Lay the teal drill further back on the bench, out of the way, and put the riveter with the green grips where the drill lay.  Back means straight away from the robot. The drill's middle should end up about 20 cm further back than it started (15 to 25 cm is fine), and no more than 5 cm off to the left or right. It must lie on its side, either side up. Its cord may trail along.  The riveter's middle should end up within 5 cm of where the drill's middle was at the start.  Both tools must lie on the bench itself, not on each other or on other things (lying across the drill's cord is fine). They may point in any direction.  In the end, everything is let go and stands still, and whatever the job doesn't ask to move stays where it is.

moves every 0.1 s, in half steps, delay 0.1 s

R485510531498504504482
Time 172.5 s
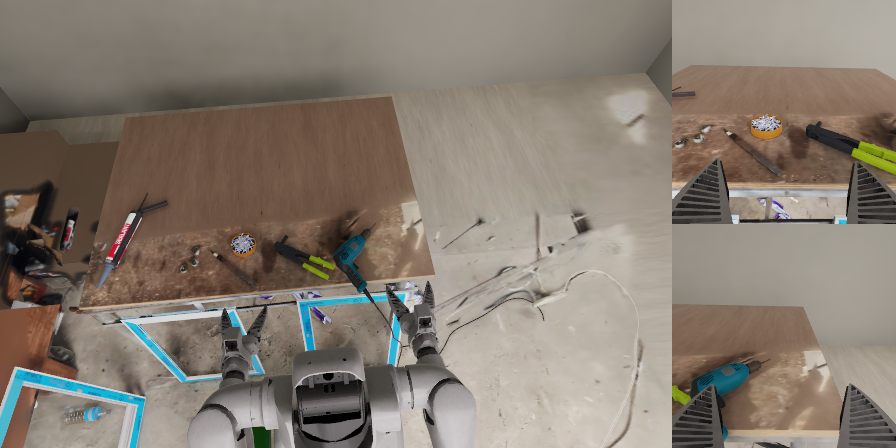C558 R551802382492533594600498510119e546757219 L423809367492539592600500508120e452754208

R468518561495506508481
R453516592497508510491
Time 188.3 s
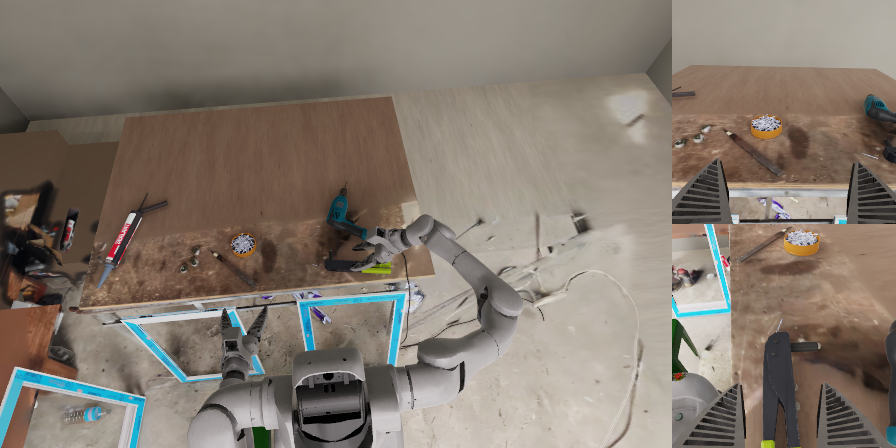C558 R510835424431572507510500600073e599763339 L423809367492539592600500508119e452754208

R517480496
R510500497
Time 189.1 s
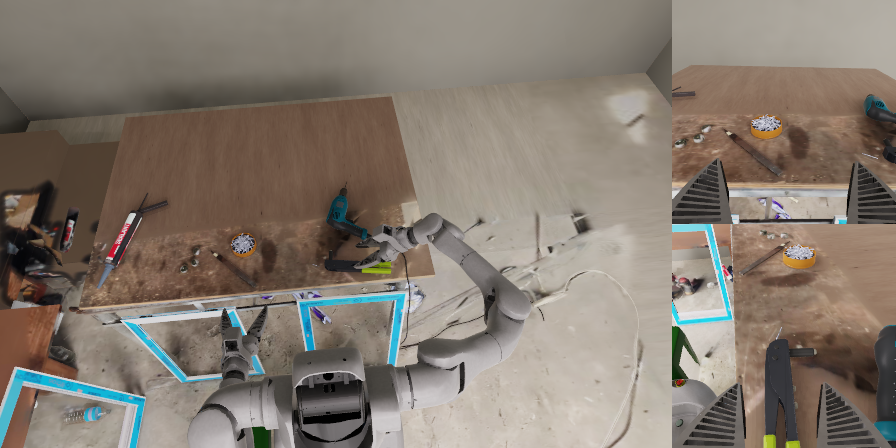C558 R512832423429570508510499599073e601762338 L423809367492539592600500508119e452754208

R502504498
hold
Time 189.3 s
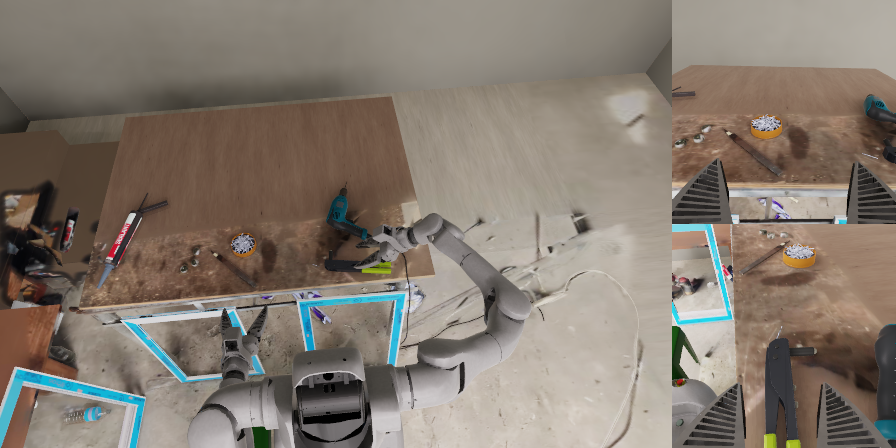C558 R512832423429571508510499599073e601762337 L423809367492539592600500508119e452754208

hold
hold
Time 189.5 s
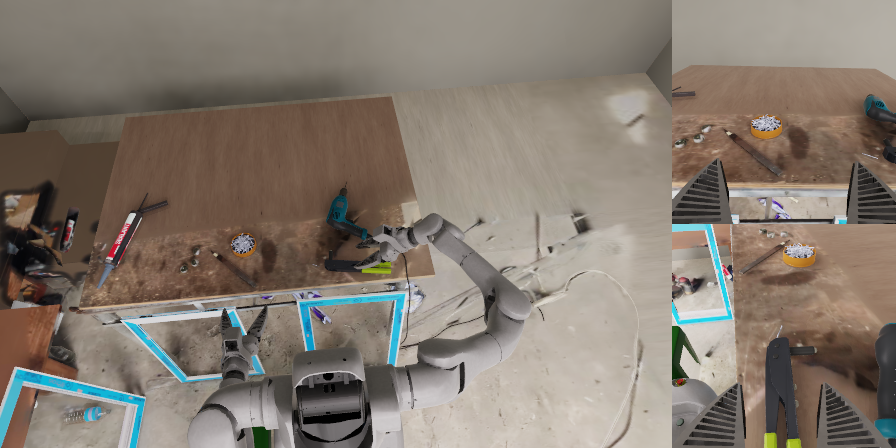C558 R512833423430571507510500599073e601762337 L423809367492539592600500508119e452754208

hold
hold
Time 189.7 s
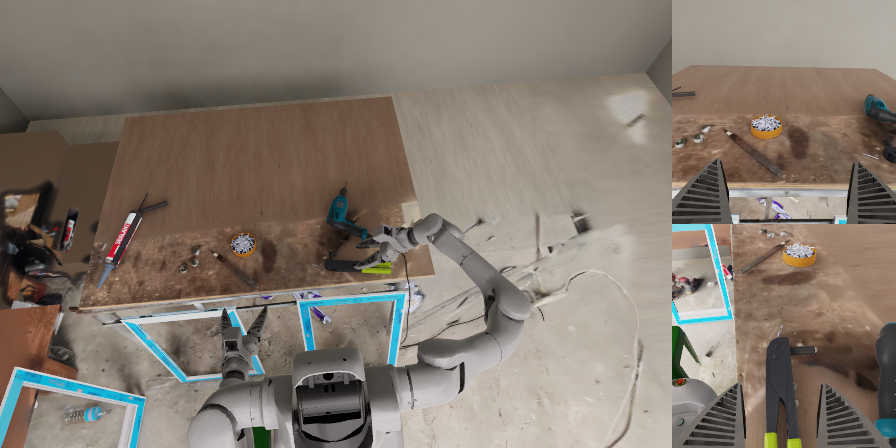C558 R513833423430571507510500599073e601762337 L423809367492539592600500508119e452754208

done
